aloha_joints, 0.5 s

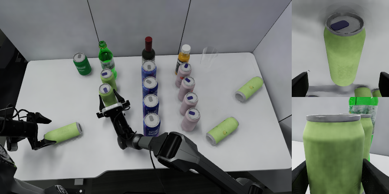R joints 62 155 -99 41 -63 -27, 416 172 86, 91 41 7, 41 -91 1, 58. L joints 41 99 -51 -34 62 -49, 253 390 92, 18 -47 -87, 93 36 0, 87. Camera -3 11 870, 46 -1 -89, -2 -100 0
[0.710, 1.727, -0.889, -0.601, 1.084, -0.851, 0.87, 1.084, 2.703, -1.724, 0.714, -1.107, -0.463, 0.58]

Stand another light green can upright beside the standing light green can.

[0.710, 1.727, -0.889, -0.601, 1.084, -0.851, 0.88, 1.082, 2.715, -1.731, 0.714, -1.109, -0.449, 0.81]
